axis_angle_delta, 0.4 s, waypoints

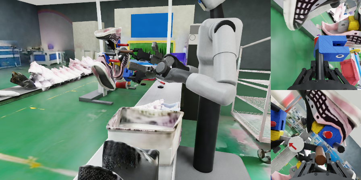R 508 -7 280, 93 24 28, -4 -67 74, 20. L 469 79 122, 82 -49 -29, -4 -55 83, 17. Camera 146 1144 328, 27 -93 -25, -96 -28 1

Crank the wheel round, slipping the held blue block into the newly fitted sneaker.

right position: 0.0 -0.2 -0.3; rotation: -0.51 0.72 -0.47 0.5; gripper: 0.0
left position: 5.3 0.5 0.8; rotation: -0.96 -0.08 0.28 0.6; gripper: 0.0
